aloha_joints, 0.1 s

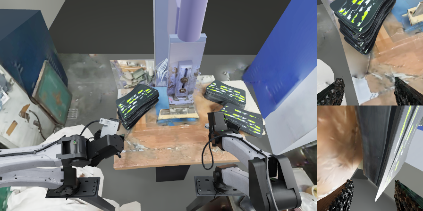R joints 9 63 19 -15 50 -56, 229 -409 67, 44 -71 -55, 54 -29 79, 49. L joints -75 55 40 -44 -41 -47, 168 122 149, 73 -20 -65, -28 -96 -1, 58. Camera -176 -43 853, 57 -1 -82, -1 -100 0
[-1.304, 0.963, 0.695, -0.761, -0.716, -0.815, 0.61, 0.152, 1.101, 0.339, -0.267, 0.873, -0.978, 0.52]

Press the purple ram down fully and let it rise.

[-1.304, 0.963, 0.695, -0.761, -0.716, -0.815, 0.61, 0.144, 1.090, 0.342, -0.230, 0.902, -0.991, 0.51]
